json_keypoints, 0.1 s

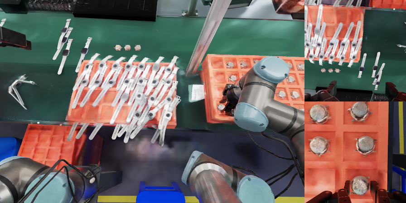R 332 -313 89, 5 -1 -100, -100 2 -5, 40. L 368 370 416, 49 0 -87, -1 100 0, 88. Camera 76 -5 737, 39 1 -92, 1 -100 -1
{"right": {"points": [325.8, -312.2, 208.5, 361.7, -313.9, 90.2, 302.1, -312.5, 87.1]}, "left": {"points": [309.6, 369.7, 520.7, 367.8, 423.6, 415.8, 368.6, 316.1, 416.1]}}

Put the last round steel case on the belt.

{"right": {"points": [326.0, -311.3, 201.7, 361.7, -312.9, 83.3, 302.1, -311.5, 80.4]}, "left": {"points": [309.6, 369.7, 520.7, 367.8, 423.6, 415.8, 368.6, 316.0, 416.2]}}
